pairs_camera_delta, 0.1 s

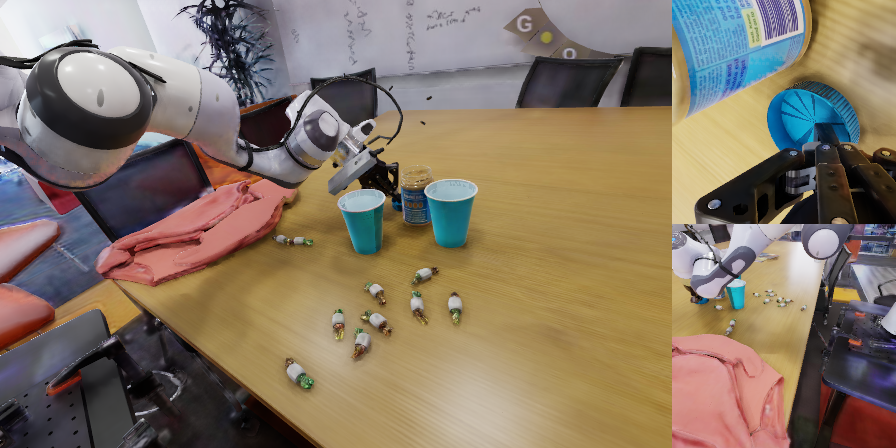R 160 -67 839, 73 60 33, -65 46 61, 0. Camera 415, -17 -85 -50

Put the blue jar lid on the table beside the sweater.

position x=-21 y=+0 z=+9 rotation rx=+4.2 ry=+2.0 rz=+3.4
